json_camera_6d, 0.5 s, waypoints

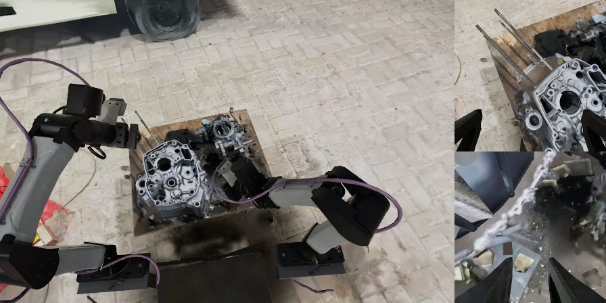R -6 116 894, -55 2 84, 61 -67 41, 32. L -306 -46 733, 10 0 100, 99 9 -10, 90. Camera 872, 0 -52 -85
{"right": {"position": [-0.006, 0.116, 0.894], "rotation": [-0.570, -0.739, -0.358, 0.614, -0.673, 0.413], "gripper": 0.032}, "left": {"position": [-0.306, -0.046, 0.733], "rotation": [0.087, -0.996, -0.013, 0.991, 0.088, -0.098], "gripper": 0.090}}

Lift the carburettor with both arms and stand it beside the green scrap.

{"right": {"position": [0.044, 0.050, 0.857], "rotation": [-0.259, -0.863, -0.433, 0.896, -0.382, 0.226], "gripper": 0.032}, "left": {"position": [-0.125, -0.080, 0.842], "rotation": [0.331, -0.939, -0.096, 0.892, 0.344, -0.292], "gripper": 0.090}}
